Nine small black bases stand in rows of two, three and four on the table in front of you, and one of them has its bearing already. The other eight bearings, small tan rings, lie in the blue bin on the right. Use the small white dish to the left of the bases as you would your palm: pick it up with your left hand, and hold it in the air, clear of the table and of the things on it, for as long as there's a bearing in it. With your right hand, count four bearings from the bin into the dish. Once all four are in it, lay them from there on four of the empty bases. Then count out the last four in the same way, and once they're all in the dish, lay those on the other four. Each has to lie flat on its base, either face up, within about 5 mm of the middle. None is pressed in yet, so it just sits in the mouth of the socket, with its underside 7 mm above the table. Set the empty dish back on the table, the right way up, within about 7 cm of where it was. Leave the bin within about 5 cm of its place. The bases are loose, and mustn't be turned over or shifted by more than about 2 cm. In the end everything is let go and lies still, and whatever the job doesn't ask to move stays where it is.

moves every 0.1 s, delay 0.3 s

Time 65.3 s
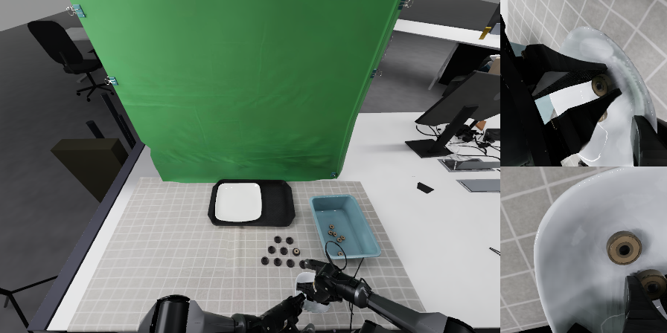C546 R554714294504600500596496472023 L544713288563567538445574462003

hold
hold
R500493500
R500486500
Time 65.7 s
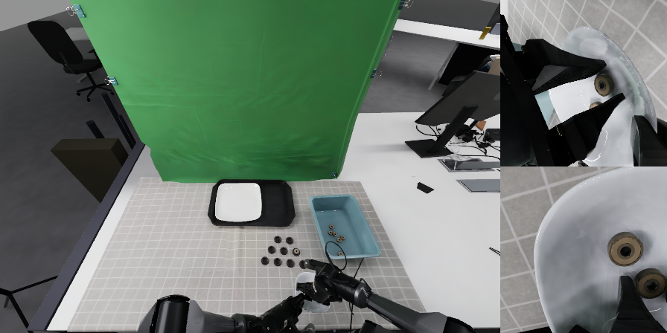C546 R553714294504600501596497472029 L544713288563567538445574462003

R504476507
R507467516
R512470526
R516476533
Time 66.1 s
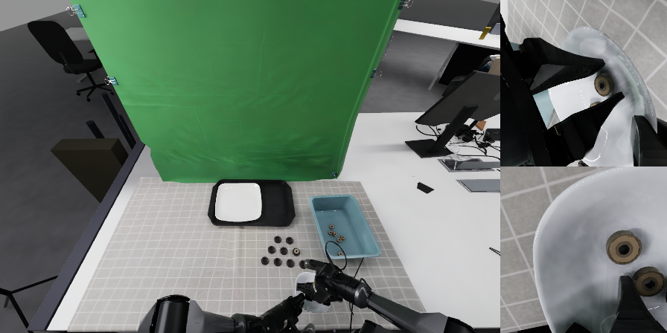C546 R554713294504600500596496473029 L544713288563567538445574462003

R516483532
R518487533
R519489535
R520490538
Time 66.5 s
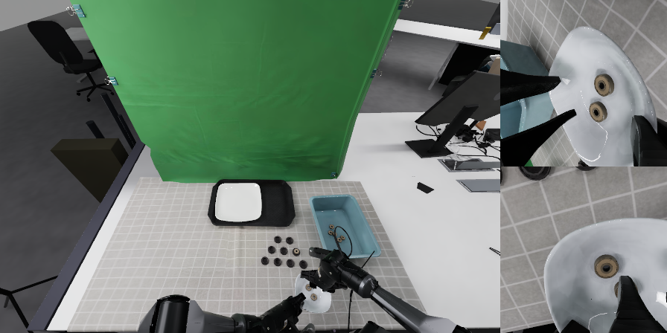C546 R558705304503600501596497472029 L544713288563567538445574462003

R513492527
R513492527
R516491531501500501500
R519490538502500501500
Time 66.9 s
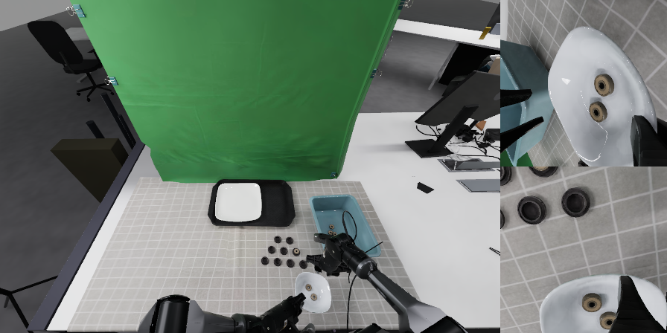C546 R564703315503600501596497472029 L544713288563567538445574462003

R514492527
R514492527502499500500
R516492531503500500500
R520491538504500501500
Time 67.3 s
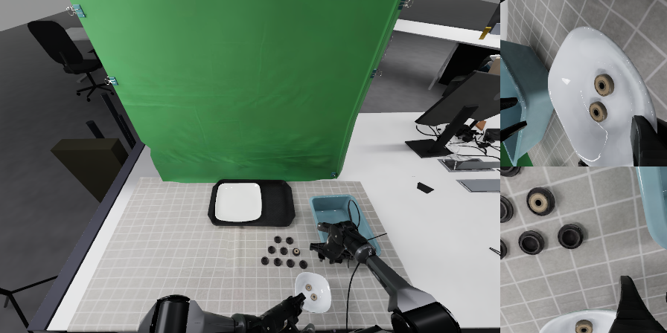C546 R569702325503600501596498472029 L544713288563567538445574462003

R514492528503500501500
R515495529
R516497532503500500500
R520497538503500500500
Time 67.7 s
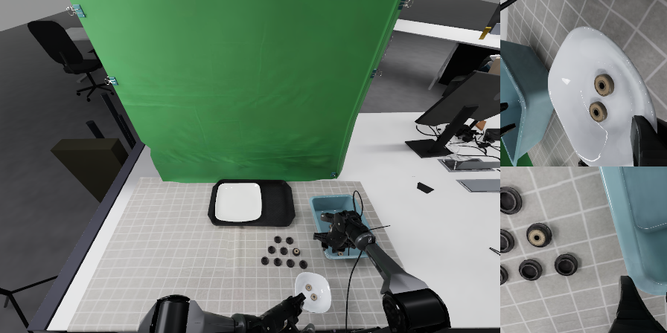C546 R575701334503600504596498472029 L544713288563567538445574462003

R515496528
R515500528
R516505531
R519509537
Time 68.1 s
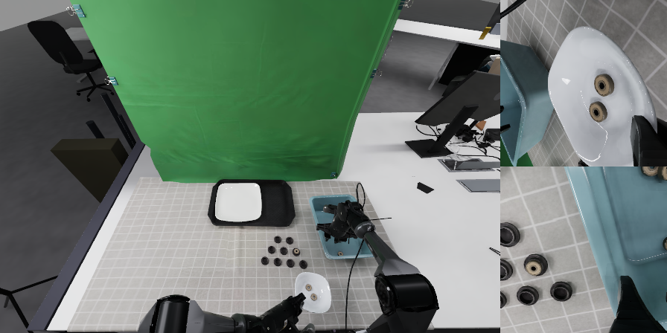C546 R580702344503600505596499473029 L544713288563567538445574462003

R514505527
R513509525500501500500
R514514527499501500500
R515518530
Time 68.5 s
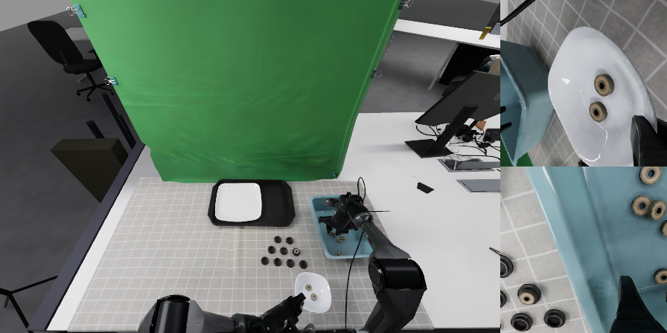C546 R585706353503600504596498473029 L544713288563567538445574462003

R513512522
R510511518500500500500
R509509516500500500500
R508510516
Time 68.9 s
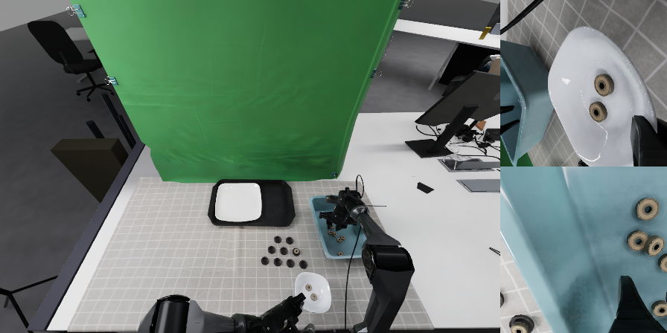C546 R588713361503600501596497472029 L544713288563567538445574462003

R508508514500500500500
R507506512
R505501510
R504498507
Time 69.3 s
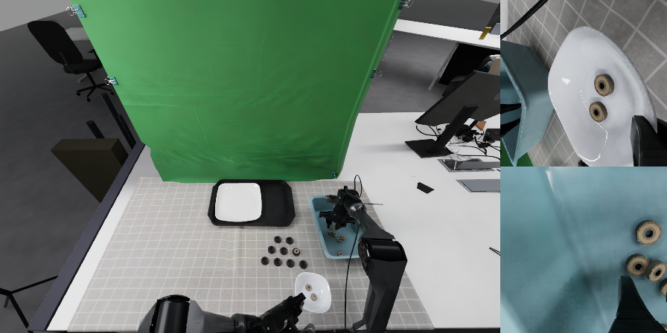C546 R590718364503600499596497473029 L544713288563567538445574462003

R503495506
R503494506
R503494506
R503493506
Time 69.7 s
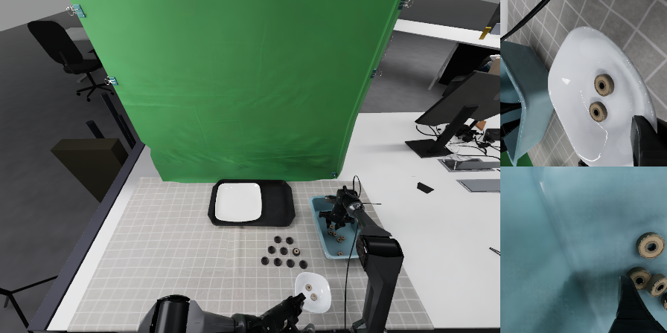C546 R591720365503600498596497473029 L544713288563567538445574462003

R502495504
R502499503500500500500
R502503502
R503506502
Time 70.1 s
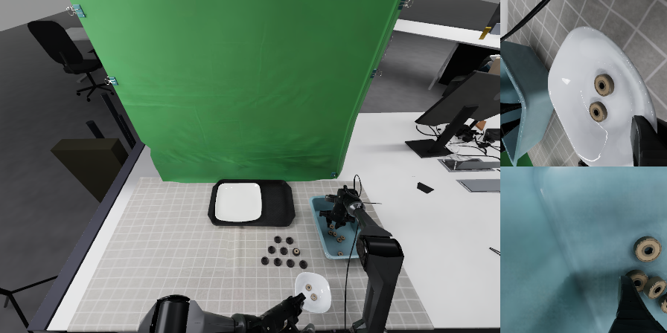C546 R591719366503600499596497473029 L544713288563567538445574462003

R503509500
R503508501
R502505501
R501503500
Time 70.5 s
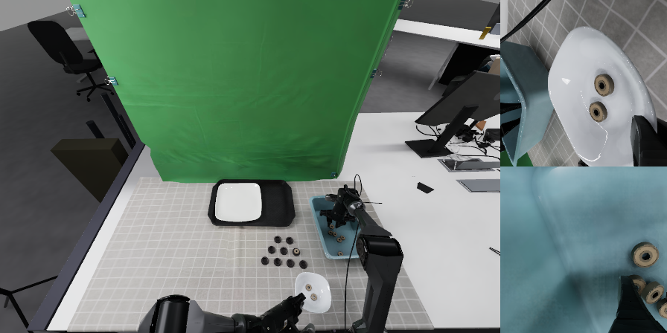C546 R592720367503600499596497473029 L544713288563567538445574462003

hold
hold
hold
R503507503
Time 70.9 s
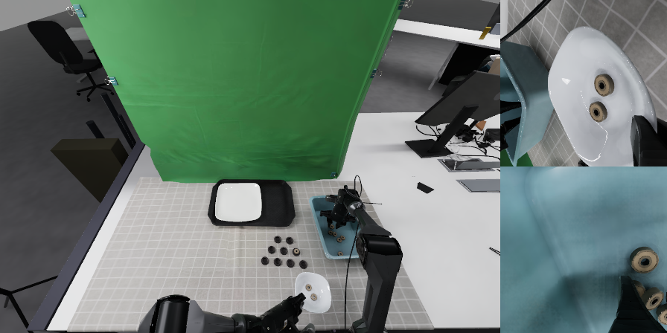C546 R593721368503600499596497473029 L544713288563567538445574462003

R506513507499501501500
R505516506
R503516504
R500512502
R499509501
R499506499
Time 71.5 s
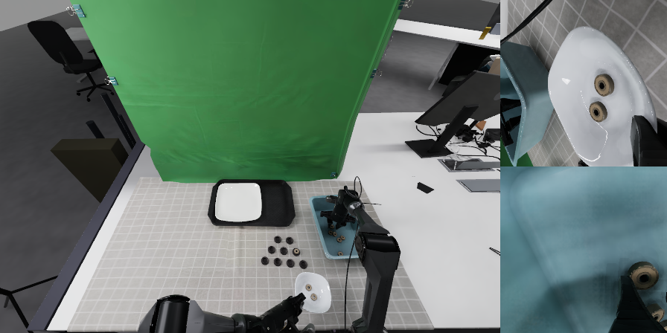C546 R594726369503600498596497472029 L544713288563567538445574462003

R498505498
R498504497
R498503496
R498503496499500500480
